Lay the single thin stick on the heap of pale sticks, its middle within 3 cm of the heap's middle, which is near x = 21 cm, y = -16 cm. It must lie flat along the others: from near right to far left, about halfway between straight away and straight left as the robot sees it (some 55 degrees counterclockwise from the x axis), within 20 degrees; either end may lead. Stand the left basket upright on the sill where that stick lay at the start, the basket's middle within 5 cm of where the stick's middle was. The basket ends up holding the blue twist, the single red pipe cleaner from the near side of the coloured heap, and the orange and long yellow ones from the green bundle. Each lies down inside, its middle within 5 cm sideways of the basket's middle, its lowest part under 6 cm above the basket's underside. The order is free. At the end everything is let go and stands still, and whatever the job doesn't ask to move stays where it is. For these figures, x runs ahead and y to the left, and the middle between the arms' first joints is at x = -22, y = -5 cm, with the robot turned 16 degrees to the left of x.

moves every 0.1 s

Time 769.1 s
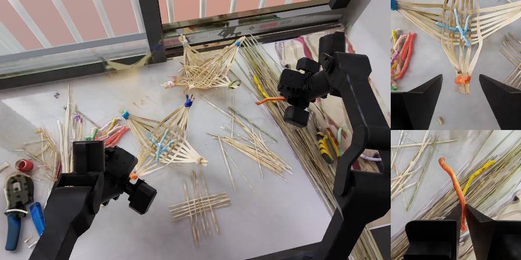C566 R564672350475594525531484593004 L460671294523588541586501449058

R445494463500508501496 L485480492500497500500
R444492463500508501496 L475474490500493500500
R443493464500509501496 L461469488501486500500
R442493465499509501496 L452467487501481499500
R440492469499510501496 L449468488500481500500
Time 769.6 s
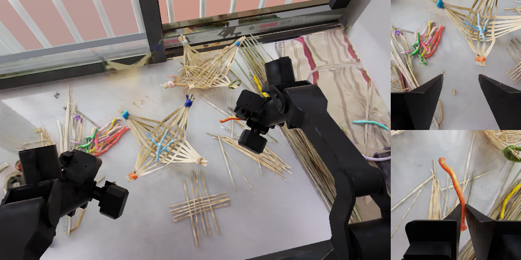C566 R536669331479594528545484588004 L442657288515588545595501468057

R438492473499510501496 L451469488500482500500
R436492480500510502496 L463476491500487500500
R435492483500509502496 L472482493500491500500
R434492485499508501496 L487492497500497500500
R434492485499508501496 L495497499
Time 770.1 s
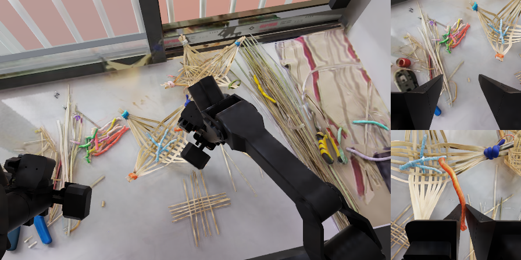C566 R503665320483594530558485580004 L428648284506588547599501484057

R436499487499508501496
R438506489500507501496
R459517496500504500496
R478525501
R493523504
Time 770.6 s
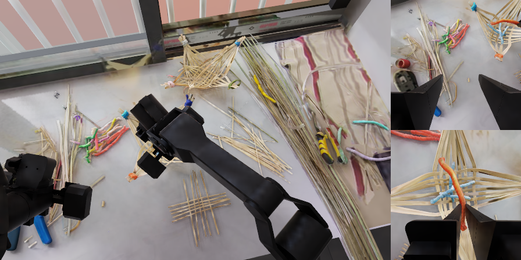C566 R482672317485594531563485576004 L428648284507588547599501483057

R497516503
R499507501
R500503501
hold
hold
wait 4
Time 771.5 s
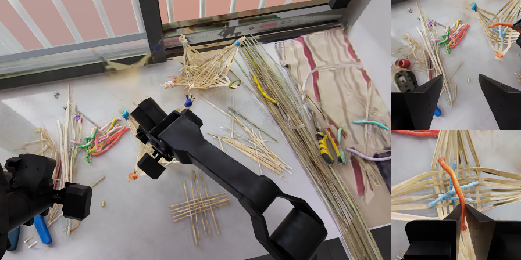C566 R482674317485594531563485576004 L428648284507588547599501483057

R503493500500500500522 L504506512499502500470
R506486499500500500522 L508511525499504500470
R522484509500501501518 L514519540499510501484
R538489519499502501500 L516523549499513502505
R553496529499503502500 L519525555498516502500
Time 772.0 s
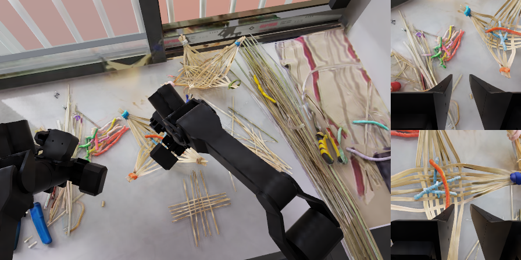C566 R493669323485594531566486574025 L433657301513589543595501469025

R559501532499503502500 L519526556497517501500
R561504534498504502500 L518527552498516501500
R561503535498504502500 L517529548498514501500
R561503534498504503500 L512528533499508501500
R561504534498504503500 L507525520500503501500
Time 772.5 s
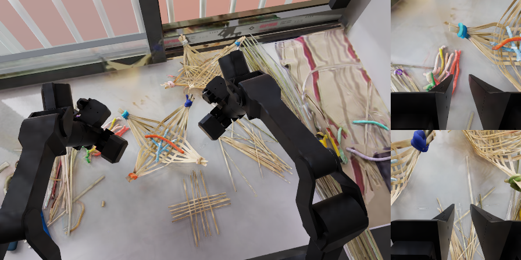C566 R523671341483594529572492569025 L441672323520591536586501448024

R561503534499505503500 L502514508
R561503534499504502500 L500504503
R558503533498503502500
R556502532498503502500
R544502524
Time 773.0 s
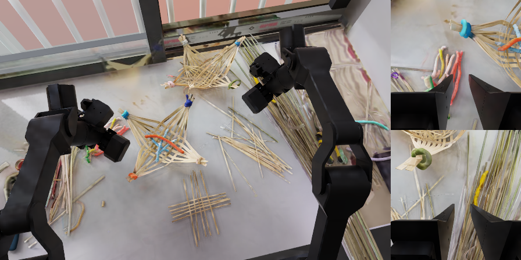C566 R549672357481594527576497564025 L441674324520591535586501448024

R533502518500501501500
R515501509
R504500503
R498500500
hold
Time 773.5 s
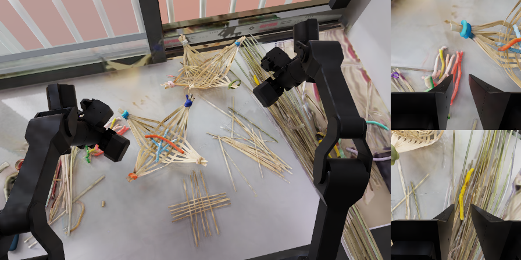C566 R557673362480594527577498564025 L441674324520591536586501449024

hold
hold
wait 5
R500512502499500500500 L499511498500505500492
R500525504497500500500 L499524496500510500492
R498531504497500500500 L500529497500510500500
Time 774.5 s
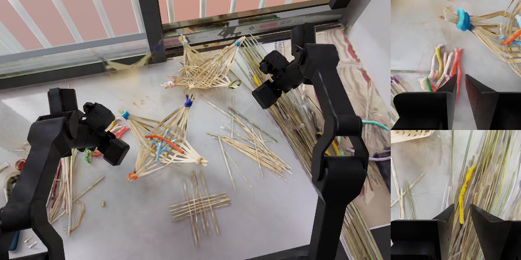C566 R557679363480595525577500564025 L440680324523591534581502442016

R498529505498500499500 L503527501500507500500
R499521504 L504520503500504500500
R499515503 L503514502
R499506502 L502506501
R499503500 L501502501
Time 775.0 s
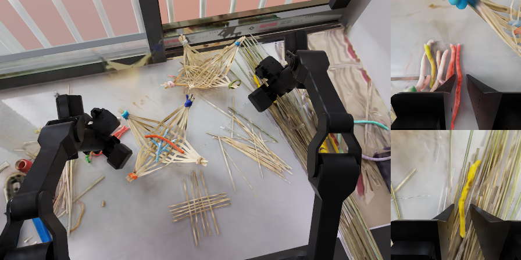C566 R556685364480595525577499564025 L441687324524591533578502438016

R500504499
R500504499
R500504499
R500504500
R500504500
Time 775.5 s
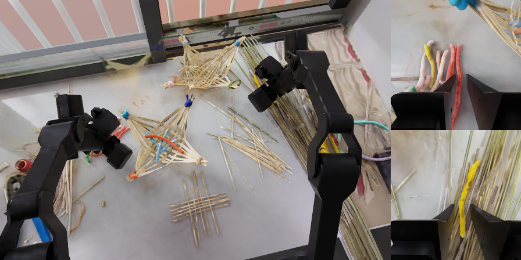C566 R556685364481595525577499564025 L441687325524591533578502438016

R500504499
R500504499
R500504499
R500503499
R500503499
R500504500
R500504500
R500504499
